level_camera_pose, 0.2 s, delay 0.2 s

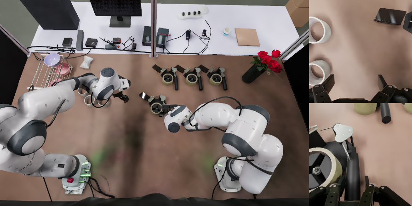R 112 1154 401, -2 82 57, 100 0 4, 43. L -238 1026 451, 0 100 0, 89 0 -47, 87. Camera 1182, 1 92 38, 100 -1 0
R528788350498582557600500504043 L440756363500600500589500453087

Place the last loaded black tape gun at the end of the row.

R528788351498582557600500503003
